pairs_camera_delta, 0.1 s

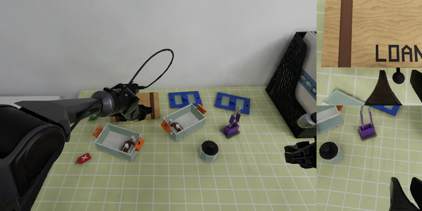R 334 108 433, -3 13 99, 100 -9 4, 21. L -91 39 671, 0 26 97, 100 -7 2, 37. Camera 567, -3 -67 -74

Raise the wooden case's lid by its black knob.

R: rotation rx=+0.0 ry=+0.1 rz=+0.0 grip=-1 | L: position x=+0 y=+0 z=+0 grip=-2
